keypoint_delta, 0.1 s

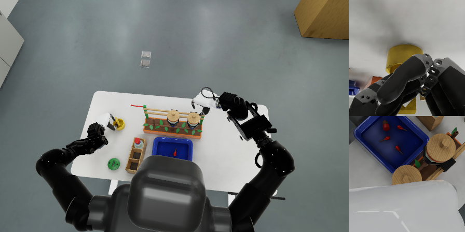R 127 910 476, -32 91 -25, -64 -1 77, 35, tips -37 130 190, -36 186 197, -41 131 146, -61 134 136, -82 139 129. L -326 1134 512, 61 75 25, -38 0 92, 28, tips 52 112 185, 56 176 197, 56 125 144, 76 130 135, 97 134 126. Camera 1180, 1 90 44, 100 -2 0

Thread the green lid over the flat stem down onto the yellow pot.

R500500500503500496497500504i500500500 L495494497498499507503499495t500500500i500499500
